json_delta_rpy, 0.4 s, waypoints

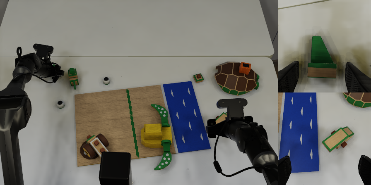R 303 -265 170, 64 9 -77, 14 -99 0, 82. L 583 361 24, 50 -8 -86, -15 -99 0, 56. Camera -239 -34 1082, 58 3 -82, 6 -100 0

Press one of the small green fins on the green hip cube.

{"right": {"position": {"x": -0.1, "y": 0.0, "z": -0.1}, "grip": 0.84}, "left": {"position": {"x": 4.4, "y": -2.2, "z": -5.9}, "rotation": {"roll": 0.5, "pitch": 0.1, "yaw": -0.5}, "grip": 0.58}}
